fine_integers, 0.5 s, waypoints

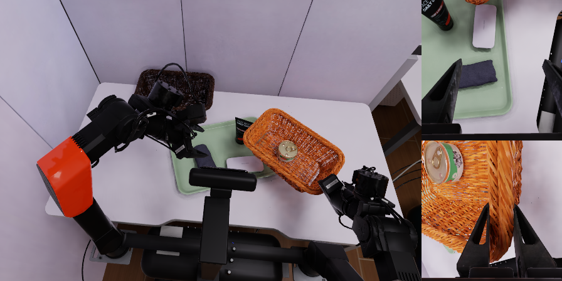R 173 -301 154, 68 17 -72, -50 -62 -61, 20. L 222 56 259, 18 -72 -67, -97 -24 -1, 78. Camera -140 16 855, 53 3 -85, 8 -100 2
17290,-30081,15442,-23336,10252,-8197,1974,22180,5567,25865,19567,-15360,8818,7806

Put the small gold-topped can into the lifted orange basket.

23927,-34192,15569,-22099,14181,-9219,0,22271,8753,26529,19961,-14918,9067,7942
